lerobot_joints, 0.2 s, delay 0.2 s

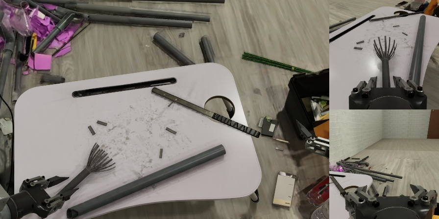R joints -67 81 59 107 0 -25 -43, 540 -347 129, 93 24 -26, 25 -97 1, 97. L joints 131 46 -34 -91 -94 -32 16, 498 235 25, 44 -62 -65, -82 -57 0, 36. Camera 138 68 981, 48 -8 -87, -16 -99 0
{"right_j1.pos": -67.1, "right_j2.pos": 80.5, "right_j3.pos": 58.8, "right_j4.pos": 106.8, "right_j5.pos": 0.3, "right_j6.pos": -25.1, "right_j7.pos": -43.2, "right_grip.pos": 100, "left_j1.pos": 130.6, "left_j2.pos": 46.5, "left_j3.pos": -34.3, "left_j4.pos": -91.3, "left_j5.pos": -93.8, "left_j6.pos": -31.9, "left_j7.pos": 16.5, "left_grip.pos": 37}

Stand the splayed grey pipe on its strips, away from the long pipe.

{"right_j1.pos": -67.1, "right_j2.pos": 80.5, "right_j3.pos": 58.8, "right_j4.pos": 106.8, "right_j5.pos": 0.3, "right_j6.pos": -25.1, "right_j7.pos": -43.2, "right_grip.pos": 100, "left_j1.pos": 131.2, "left_j2.pos": 45.8, "left_j3.pos": -35.6, "left_j4.pos": -91.1, "left_j5.pos": -93.0, "left_j6.pos": -31.1, "left_j7.pos": 16.0, "left_grip.pos": 1}
